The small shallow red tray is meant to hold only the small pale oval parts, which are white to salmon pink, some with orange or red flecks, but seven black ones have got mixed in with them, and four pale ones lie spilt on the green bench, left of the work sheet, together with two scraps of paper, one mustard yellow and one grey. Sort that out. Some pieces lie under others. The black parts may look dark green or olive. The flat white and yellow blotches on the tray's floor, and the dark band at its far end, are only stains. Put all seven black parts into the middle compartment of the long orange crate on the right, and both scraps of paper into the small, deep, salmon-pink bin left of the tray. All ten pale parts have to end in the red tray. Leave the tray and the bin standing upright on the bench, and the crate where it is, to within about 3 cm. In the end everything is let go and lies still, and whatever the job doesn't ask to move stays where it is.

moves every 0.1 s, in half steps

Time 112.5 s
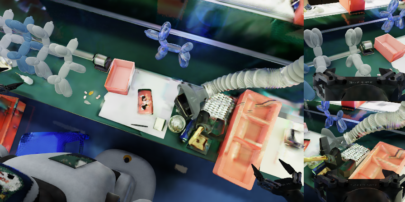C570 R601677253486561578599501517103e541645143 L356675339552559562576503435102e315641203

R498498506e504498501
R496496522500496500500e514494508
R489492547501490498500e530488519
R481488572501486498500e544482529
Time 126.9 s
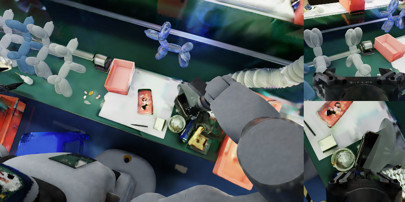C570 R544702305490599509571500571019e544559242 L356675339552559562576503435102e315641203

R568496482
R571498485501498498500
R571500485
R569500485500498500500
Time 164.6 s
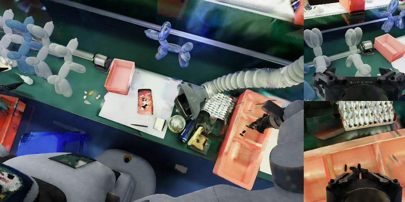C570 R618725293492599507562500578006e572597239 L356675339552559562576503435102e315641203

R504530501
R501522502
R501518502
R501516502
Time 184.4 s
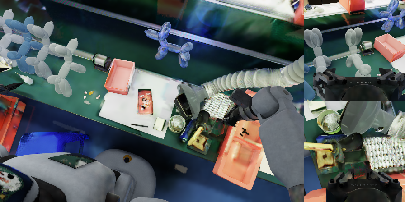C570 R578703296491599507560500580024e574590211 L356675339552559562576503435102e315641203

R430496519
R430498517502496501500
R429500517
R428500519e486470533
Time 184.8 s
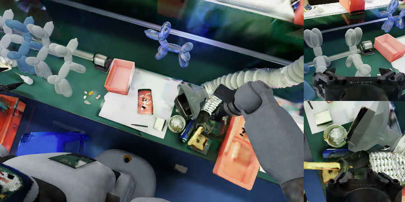C570 R564702300490599508559500581024e573589214 L356675339552559562576503435102e315641203

R430500519499496502500e481464543
R435500515
R435502517
R430502517499496502500
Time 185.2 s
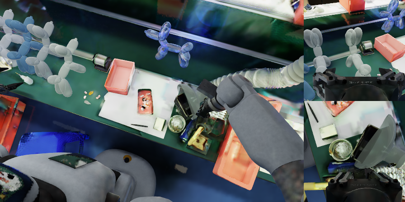C570 R549701305489599508557500582024e569583222 L356675339552559562576503435102e315641203

R430504517e473464549
R432504518502496501500e465456555
R438508513
R435510515
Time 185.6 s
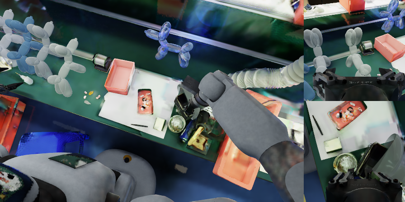C570 R535702309488599509556500583024e564577232 L356675339552559562576503435102e315641203

R431514515499496502500e464474558
R432516518e454466564
R442520514
R438522513500496500500
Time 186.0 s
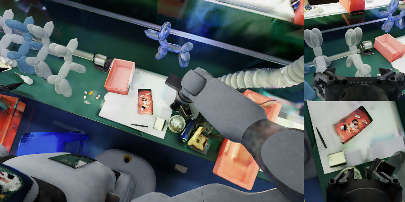C570 R521705313487599509555500584024e557574243 L356675339552559562576503435102e315641203

R433524514e457486561
R435526515e443480567
R444530513
R442534512498496499500
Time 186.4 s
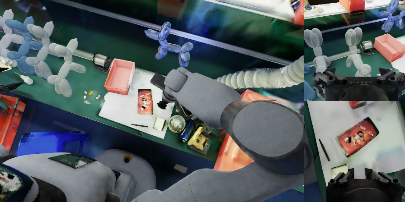C570 R508711316486599508554500584024e549572255 L356675339552559562576503435102e315641203

R440536514e449500562
R445534517502498501500e441496560
R474522509
R479522507
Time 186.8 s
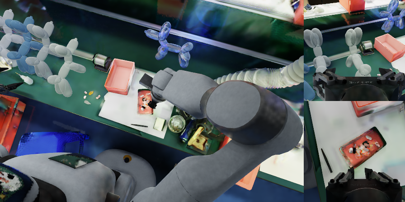C570 R499716319486599509552500585024e541573265 L356675339552559562576503435102e315641203

R474524509500498500500
R471524508e477512531
R479518508e479508523
R488518507
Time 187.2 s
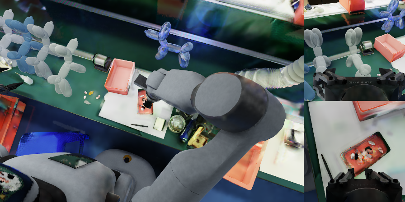C570 R494720320486599508551500586024e538575270 L356675339552559562576503435102e315641203

R492516506
R493514504
R494512505
R494510505
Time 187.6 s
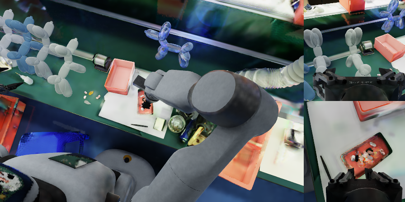C570 R492723321486599508551500586024e537577272 L356675339552559562576503435102e315641203

R494510505
R494510505
R494510505
R497504503
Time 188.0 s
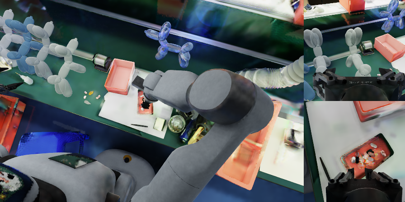C570 R491725321486599508551500586024e537579274 L356675339552559562576503435102e315641203

hold
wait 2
R496518505501500502495
R494538507501500502495
R494552505500500500493
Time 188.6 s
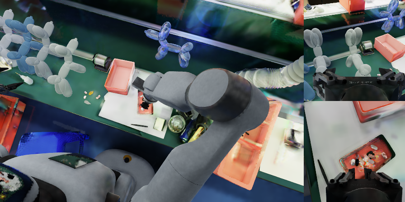C570 R490730322485598509551500586021e537583276 L356675339552559562576503435102e315641203

R494556505499500498493
R495550503499500498495
R495542503e513544514
R497530503e519538506
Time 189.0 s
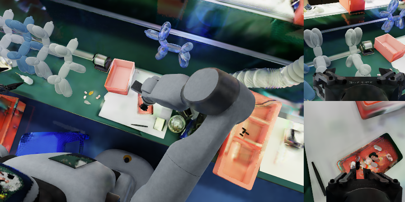C570 R489738323486599508551500586017e536590280 L356675339552559562576503435102e315641203

R497520503
R501510502502500501495
R504504501500500500495
R502500499500500500494
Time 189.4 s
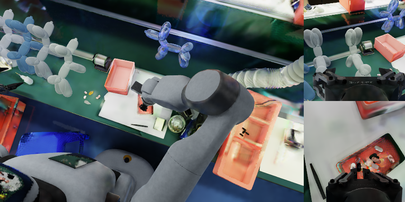C570 R488741323485599509551500586014e537593281 L356675339552559562576503435102e315641203

R504500501500500500494
R502502499500500500495
R502502499500500500495
R502500501500500500495
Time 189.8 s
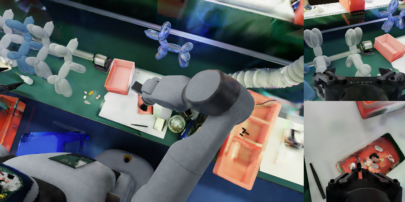C570 R488741323485599509551500586009e538593281 L356675339552559562576503435102e315641203

R502500501500500500495
R502500501500500500506
R502478501
R502458501
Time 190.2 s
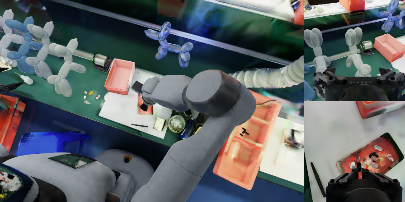C570 R489738323486599509551500586009e538591279 L356675339552559562576503435102e315641203

R511442497
R521438492
R534440489
R541444487
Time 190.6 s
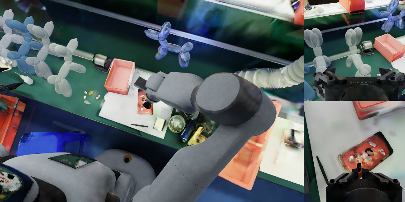C570 R494726321485599509551500586009e541582273 L356675339552559562576503435102e315641203

R537450486
R533456487e498454464
R519474493e490468483
R507492498
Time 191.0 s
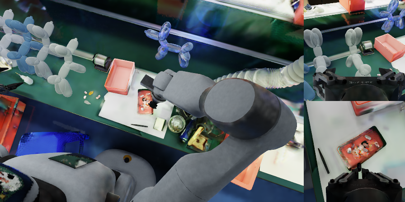C570 R500719320485599509551500586009e542575267 L356675339552559562576503435102e315641203

R497500497
R497500497
hold
hold
hold
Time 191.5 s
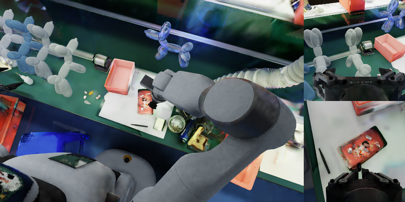C570 R499720319485599509551500586009e542575266 L356675339552559562576503435102e315641203

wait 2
R516488494
R534476491
R551466490500502500500
R554462486500504500500e503464459
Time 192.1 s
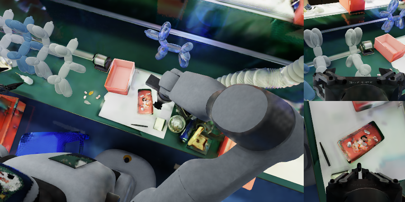C570 R506714317485599508551501586009e543571261 L356675339552559562576503435102e315641203

R558464486e499462460
R561466482499504498500
R563470483
R561472484
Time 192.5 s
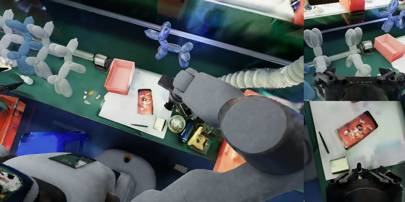C570 R518708313486599508553501585009e544565253 L356675339552559562576503435102e315641203

R563474483501504498500
R565476483
R567480484
R569484485501504498500
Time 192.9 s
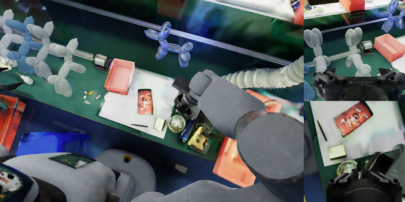C570 R529704310487599508553501585009e547563245 L356675339552559562576503435102e315641203

R569486485
R567488484
R569494485500504500500
R569496485
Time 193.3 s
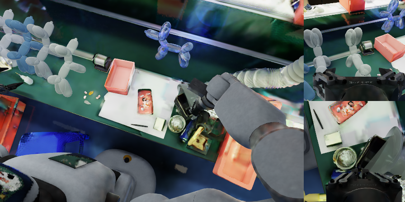C570 R544702306487599507555501584009e550563239 L356675339552559562576503435102e315641203

R571498483501504498500
R571500483
R570500483499504498500
R570500483
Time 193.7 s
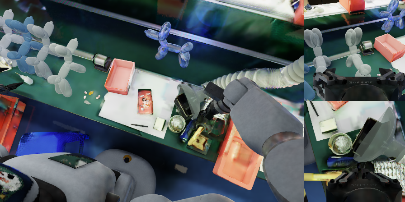C570 R555702302488599507556501583009e553564235 L356675339552559562576503435102e315641203

R571500483
R572502481500504500500
R571502483
R571504483501504498500
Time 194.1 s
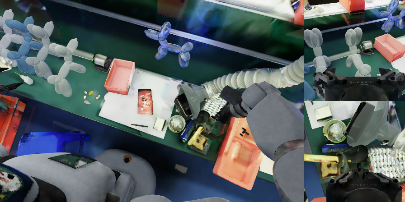C570 R571702298489599507557500582009e556566232 L356675339552559562576503435102e315641203

R571506479
R569506478499504498500
R571506479
R571508479
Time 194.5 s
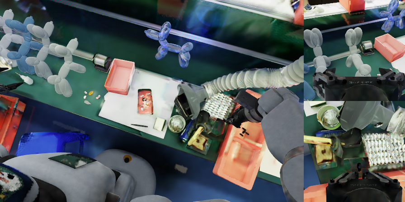C570 R584703294490599507558500581009e559569231 L356675339552559562576503435102e315641203

R571508477500504500500
R571508479
R573510479499504498500
R571512477
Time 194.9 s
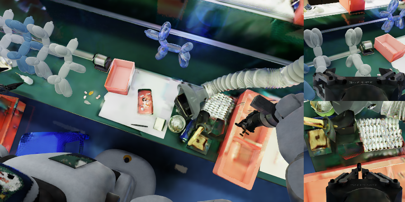C570 R596704291490599507560500580009e562573230 L356675339552559562576503435102e315641203

R569512476499504498500
R571514477
R567524478
R565532477499504498500
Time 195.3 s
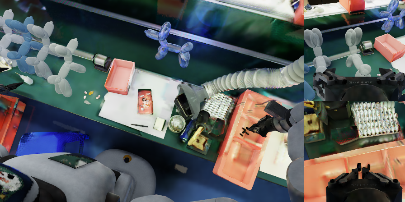C570 R610708286491599507561500579009e566580231 L356675339552559562576503435102e315641203

R556542481
R549550483
R537560486
R528562489
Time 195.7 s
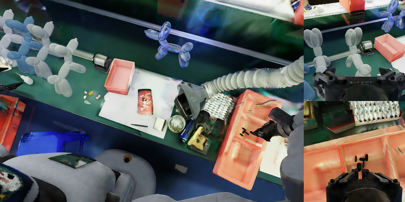C570 R618718283492599506562500579009e570589234 L356675339552559562576503435102e315641203

R516540494
R509534496
R508536500
R504540495
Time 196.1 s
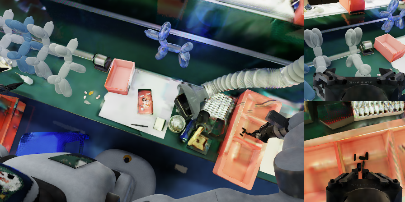C570 R620726283492599506562500579009e571594236 L356675339552559562576503435102e315641203

R506530495
R505524497
R504520499
R502518499
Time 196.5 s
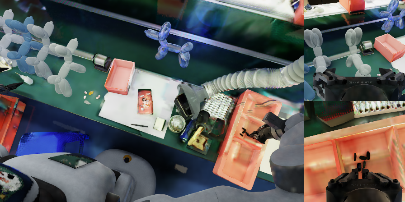C570 R620731282492599506562500579009e572598238 L356675339552559562576503435102e315641203

R502514499
R502512499
R502512501
R502514501
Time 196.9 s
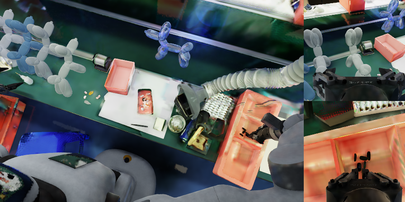C570 R620733282492599506562500579009e572599238 L356675339552559562576503435102e315641203

R502512499
R502506499500502500523
R502502501500502500523
R502500499500502500517
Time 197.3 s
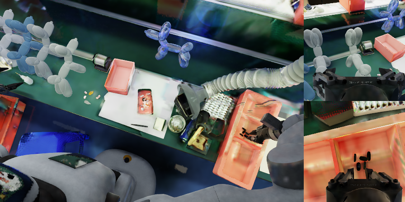C570 R620734283492599506562500578028e572600239 L356675339552559562576503435102e315641203

R502500499500500500506
hold
hold
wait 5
R500480500
